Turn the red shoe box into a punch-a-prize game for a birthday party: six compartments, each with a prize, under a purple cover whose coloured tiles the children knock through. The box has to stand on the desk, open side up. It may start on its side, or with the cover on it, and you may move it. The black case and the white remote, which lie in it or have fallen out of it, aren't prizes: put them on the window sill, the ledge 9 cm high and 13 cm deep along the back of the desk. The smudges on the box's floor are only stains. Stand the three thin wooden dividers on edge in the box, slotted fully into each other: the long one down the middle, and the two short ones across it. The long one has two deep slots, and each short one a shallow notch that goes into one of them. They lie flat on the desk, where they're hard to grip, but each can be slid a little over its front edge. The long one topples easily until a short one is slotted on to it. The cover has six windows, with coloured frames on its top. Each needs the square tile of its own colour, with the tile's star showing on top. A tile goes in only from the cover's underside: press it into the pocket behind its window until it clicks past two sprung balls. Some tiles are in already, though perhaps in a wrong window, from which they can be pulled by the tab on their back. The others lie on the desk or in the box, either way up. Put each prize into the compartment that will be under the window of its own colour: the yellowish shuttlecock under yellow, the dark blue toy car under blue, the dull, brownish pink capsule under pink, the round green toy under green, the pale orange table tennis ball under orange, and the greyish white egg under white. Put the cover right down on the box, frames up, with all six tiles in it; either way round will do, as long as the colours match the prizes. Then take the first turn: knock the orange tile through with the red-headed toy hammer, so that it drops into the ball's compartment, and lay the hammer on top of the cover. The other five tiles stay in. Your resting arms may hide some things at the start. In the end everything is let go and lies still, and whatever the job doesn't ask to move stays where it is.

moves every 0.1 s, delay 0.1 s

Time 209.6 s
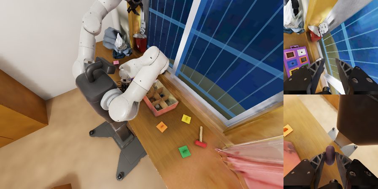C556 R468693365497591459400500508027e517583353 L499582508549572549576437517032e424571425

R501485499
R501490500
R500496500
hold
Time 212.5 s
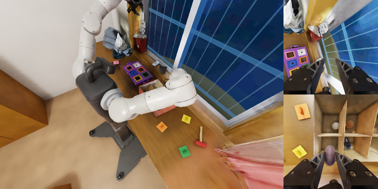C556 R564696374500600500450500587027e541587312 L499582508549572549576437517032e424571425

R501516497
R501515497
R500511498
R500511498
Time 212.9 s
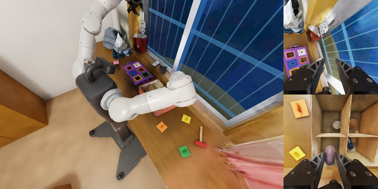C556 R564701373500600500450500587027e542590313 L499582508549572549576437517032e424571425

R500513499
R499516499
R499516499
R499516499
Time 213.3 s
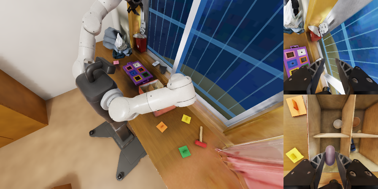C556 R565706373500600500451500587027e543593314 L499582508549572549576437517032e424571425

R499516499
R499516499
R499515499
R499510499
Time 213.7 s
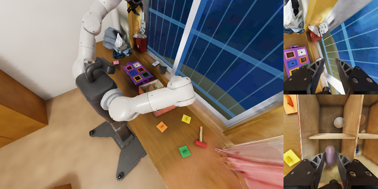C556 R565712373500600500451500587027e544596316 L499582508549572549576437517032e424571425

R500510499
R500513500
R499516499
R499516499
